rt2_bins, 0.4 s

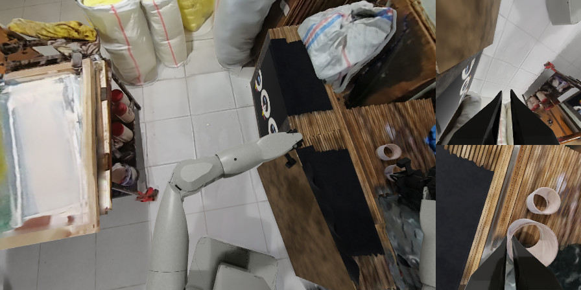R 693 -564 709, 41 18 -90, 64 -76 14, 9. L 678 -16 683, -1 23 -97, -77 62 15, 15. Base. Camera 317 124 1716, 30 11 -95, 26 -96 -3

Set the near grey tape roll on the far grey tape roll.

0 132 130 130 129 127 128 255 128 128 128 128 128 128 214 128 128 128
